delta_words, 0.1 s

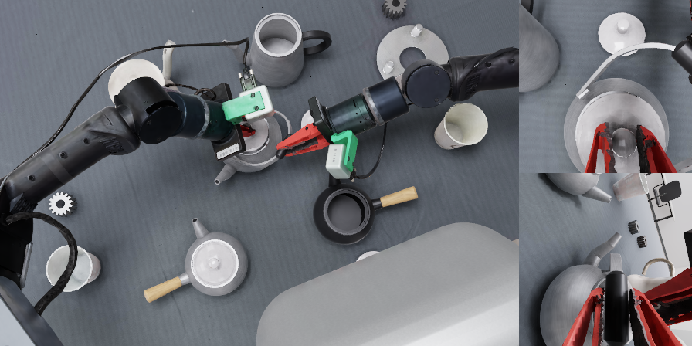R 42 804 191, -86 39 -33, -48 -83 27, 14. L -19 807 228, 53 83 15, 27 -1 -96, 17. Camera 919, 0 98 18, 100 0 0

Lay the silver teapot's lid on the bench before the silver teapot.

R right 0 tipaway 0 close 14 L left 9 up 9 near 7 ccw 1 close 17
